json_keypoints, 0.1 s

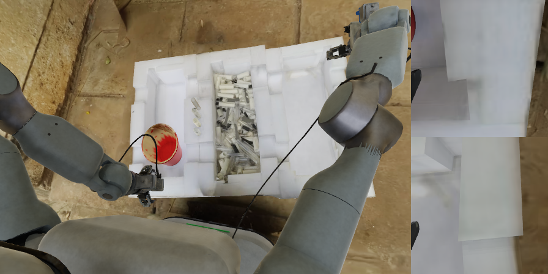R 716 -423 220, 29 6 -96, 15 -99 -1, 101. L 153 225 216, -1 3 -100, -99 -16 0, 100. Camera 163 -175 1110, 22 24 -95, 14 -97 -21
{"right": {"points": [681.1, -430.2, 335.0, 706.6, -363.3, 221.2, 725.0, -483.3, 219.5]}, "left": {"points": [154.0, 221.1, 336.2, 94.0, 215.1, 216.3, 212.6, 234.2, 216.2]}}

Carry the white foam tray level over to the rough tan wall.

{"right": {"points": [679.0, -429.9, 331.2, 706.3, -362.1, 218.3, 724.8, -482.1, 216.0]}, "left": {"points": [154.1, 221.2, 331.7, 93.4, 215.0, 211.8, 213.2, 234.3, 211.6]}}
